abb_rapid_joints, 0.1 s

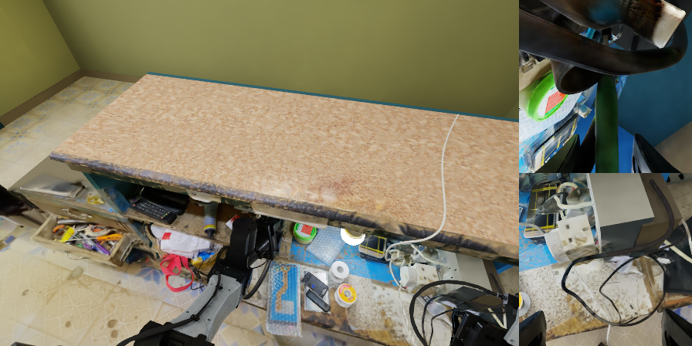R joints -76 38 58 -71 -22 -25, 103 -376 235, 51 -47 -72, -68 -73 0, 73. L joints -32 121 74 24 21 -109, 460 -126 102, 54 -75 -38, 58 1 82, 34. Camera 128 22 733, 65 -18 -74, -27 -96 0
T_ROB_R: MoveAbsJ [-75.6,38.0,57.8,-70.7,-22.1,-24.6], vmax, fine, tool0;
T_ROB_R: g_MoveTo 73.2;
T_ROB_L: MoveAbsJ [-31.9,121.2,73.8,23.7,20.6,-109.4], vmax, fine, tool0;
T_ROB_L: g_MoveTo 33.9;

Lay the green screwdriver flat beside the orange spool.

T_ROB_R: MoveAbsJ [-75.8,38.1,57.9,-70.5,-23.1,-25.6], vmax, fine, tool0;
T_ROB_R: g_MoveTo 74.1;
T_ROB_L: g_MoveTo 34.0;
